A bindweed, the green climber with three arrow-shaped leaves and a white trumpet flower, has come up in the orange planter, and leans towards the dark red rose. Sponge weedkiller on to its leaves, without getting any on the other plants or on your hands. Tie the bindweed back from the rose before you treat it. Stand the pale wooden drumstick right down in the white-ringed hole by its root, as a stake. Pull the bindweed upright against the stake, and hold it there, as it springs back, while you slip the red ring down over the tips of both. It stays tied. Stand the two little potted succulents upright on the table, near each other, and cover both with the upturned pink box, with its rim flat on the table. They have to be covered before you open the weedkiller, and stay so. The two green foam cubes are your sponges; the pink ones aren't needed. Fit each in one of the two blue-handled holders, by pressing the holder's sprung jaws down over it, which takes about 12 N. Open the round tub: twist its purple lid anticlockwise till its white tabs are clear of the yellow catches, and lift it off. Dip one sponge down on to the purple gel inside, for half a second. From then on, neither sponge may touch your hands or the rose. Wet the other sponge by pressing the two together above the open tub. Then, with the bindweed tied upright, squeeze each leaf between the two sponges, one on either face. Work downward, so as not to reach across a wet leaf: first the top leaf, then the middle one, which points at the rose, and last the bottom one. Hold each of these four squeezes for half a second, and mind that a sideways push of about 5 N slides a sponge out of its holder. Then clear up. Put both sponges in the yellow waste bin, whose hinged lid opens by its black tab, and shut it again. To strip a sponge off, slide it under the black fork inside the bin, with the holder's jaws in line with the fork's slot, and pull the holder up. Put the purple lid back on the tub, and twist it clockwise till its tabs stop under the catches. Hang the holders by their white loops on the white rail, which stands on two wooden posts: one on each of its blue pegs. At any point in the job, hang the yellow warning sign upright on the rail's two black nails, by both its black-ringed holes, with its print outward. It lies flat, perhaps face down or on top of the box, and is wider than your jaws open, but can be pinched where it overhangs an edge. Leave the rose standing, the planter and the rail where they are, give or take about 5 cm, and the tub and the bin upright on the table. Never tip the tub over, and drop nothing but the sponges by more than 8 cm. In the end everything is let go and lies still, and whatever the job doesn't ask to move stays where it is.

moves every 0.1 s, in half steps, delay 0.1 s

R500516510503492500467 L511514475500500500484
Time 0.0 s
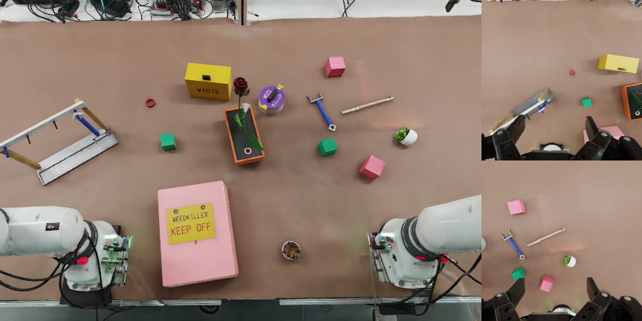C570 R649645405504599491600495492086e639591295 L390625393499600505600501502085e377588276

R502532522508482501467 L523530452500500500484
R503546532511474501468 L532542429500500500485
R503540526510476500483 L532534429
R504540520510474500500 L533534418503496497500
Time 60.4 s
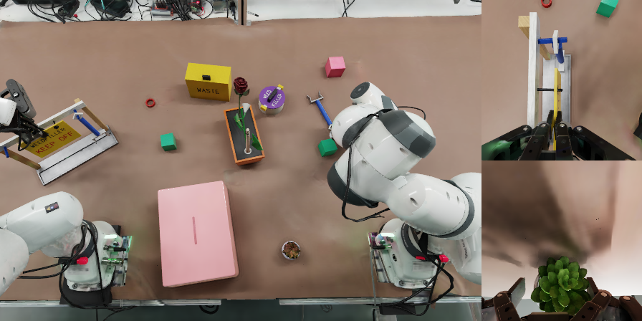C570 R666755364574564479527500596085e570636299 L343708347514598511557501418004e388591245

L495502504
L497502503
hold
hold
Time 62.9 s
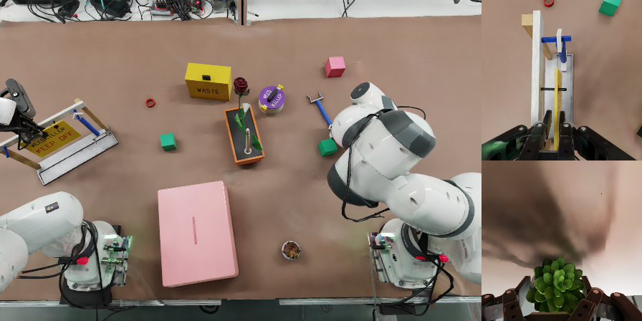C570 R666755364574564479527500596072e570636299 L342708348513598512557502418013e387591246

hold
hold
hold
hold
hold
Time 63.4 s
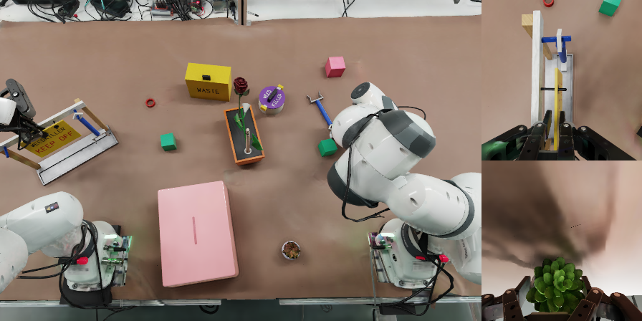C570 R666755364574564479527500596072e570636299 L342708348513598512557502418013e387591246

hold
hold
hold
hold
hold
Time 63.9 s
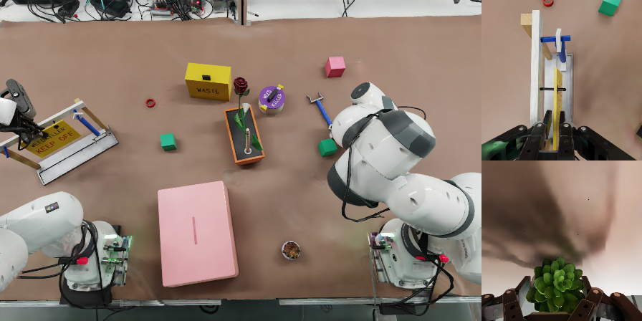C570 R666755364574564479527500596072e570636299 L342709347513598512557502418013e387591246

hold
hold
hold
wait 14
R498500501500500500514
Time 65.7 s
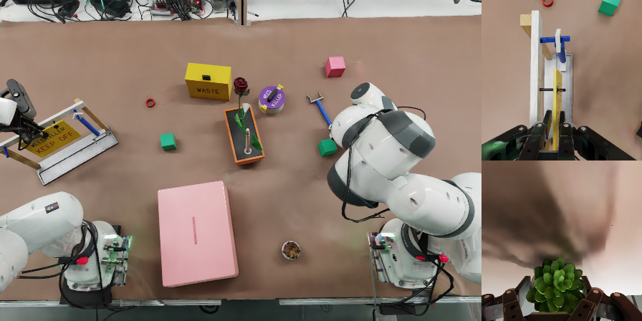C570 R666755364574564479527500596072e570636299 L342709347513598512557502418013e387591246

R498500501500500500513
R498500501500500500513
R498500501498500501508
hold
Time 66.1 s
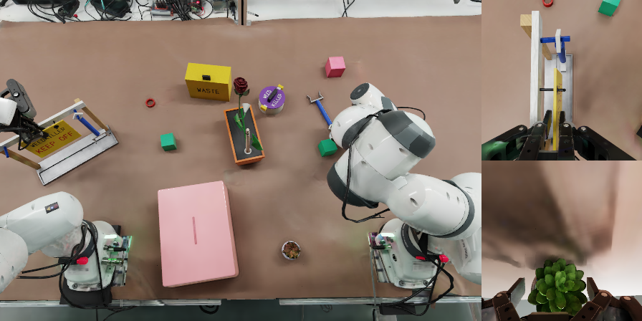C570 R665756363574564479527500596085e570636299 L342709348513598512557502418013e387591246

R503496503
R503496503
R503496503
R503496503
R503496503
R503496503
R503496503500502503500
R503496503501502504500
R501496502505500519500
R500498500507500531500
R501500494509500542500
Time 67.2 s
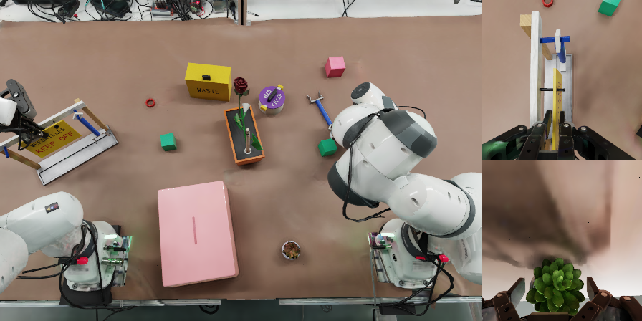C570 R665755365573566481526499596085e571634299 L342709347513598512557502418013e387591246

R499502486510502549500
R493504482511504554500
R489504483510504556500
R484504484510502556500
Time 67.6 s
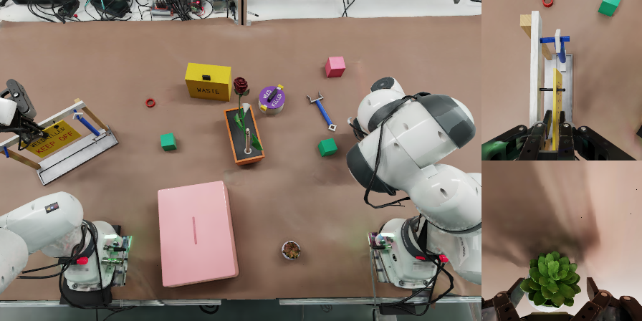C570 R667755365560579485526499597085e581622302 L342709347513598512557502418013e387591246

R484502487512502555500
R484502490509502542500
R485502491507502528500
R485502494504500515500
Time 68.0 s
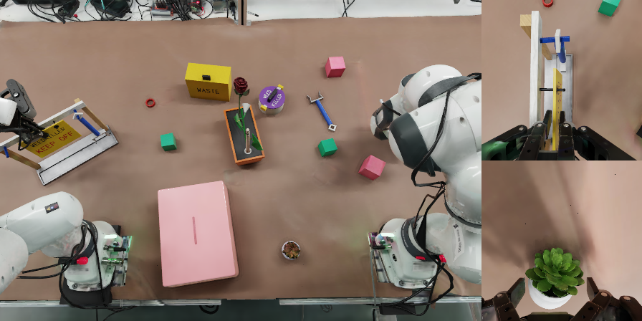C570 R667755364541591489527500596085e596609305 L342709347513598512557502418013e387591246

R490502498502500506500
R496502498
hold
hold
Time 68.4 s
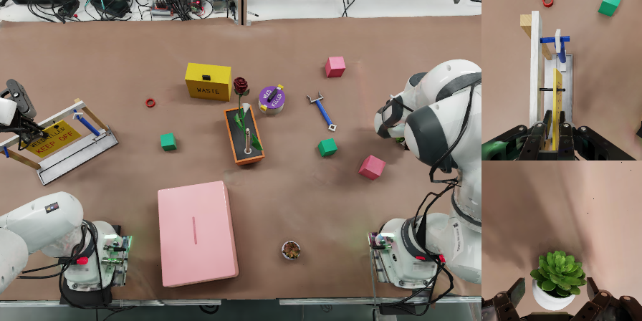C570 R665755363536593489528500596085e601606305 L342709347513598512557502418013e387591246

R499502498504508505500
R499502498505518509500
R499502498506526513500
R496502498506530516500
R493502498505534519500
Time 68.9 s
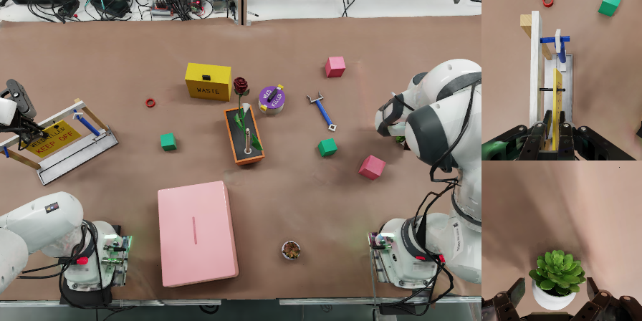C570 R665755363533594489535498594085e602606306 L342709347513598512557502418013e387591246

R488502502507536521500
R484502506505534519500
R482502507504530517500
R484502508503522513500
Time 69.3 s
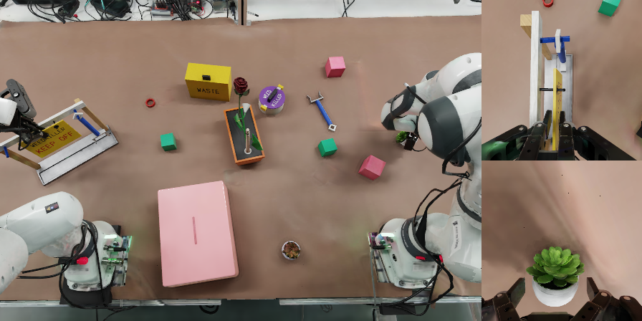C570 R666755362525596488548499588085e606604306 L342709347513598512557502418013e387591246

R484502508502514509500
R485502507499510506460
R487502506501508504460
R489502506500506503460
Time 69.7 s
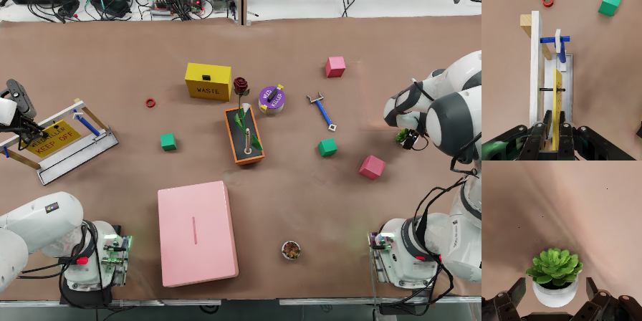C570 R665755362521597488553499585076e609602307 L342709347513598512557502418013e387591246

R489502506500506503460
R489502506500506503460
R489502506500506503460
R489502506500506503460
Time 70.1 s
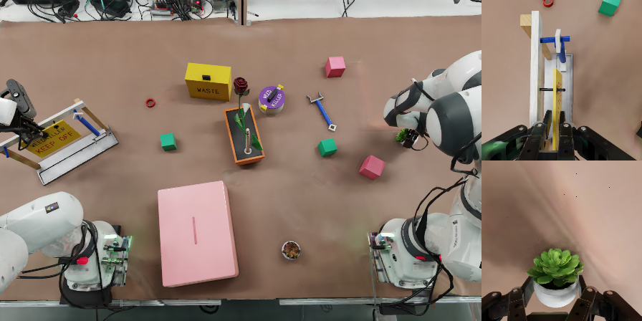C570 R665755362521597488553499585062e609602307 L342709347513598512557502418013e387591246

R489502506
R491502505
R494502505
hold
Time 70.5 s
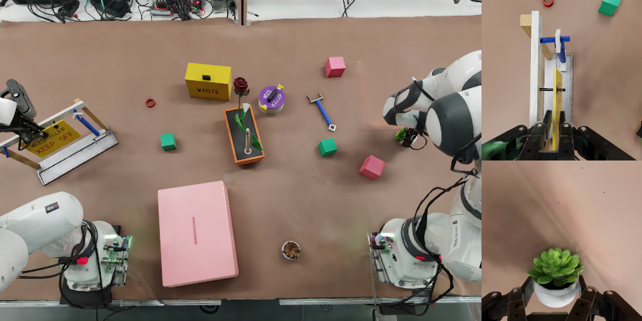C570 R664755363520597488555499584062e609602307 L342709347513598512557502418013e387591246

hold
hold
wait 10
R494462499498496501490
R484422500500494503490
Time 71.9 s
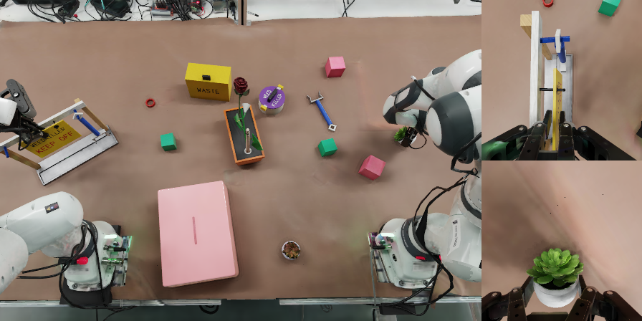C570 R664755363519597487555500583062e609602306 L342709347513598512557502418013e387591246

R454420504499486508490
R420436504498478517490
R397466497496472524490
R397484489493470524490
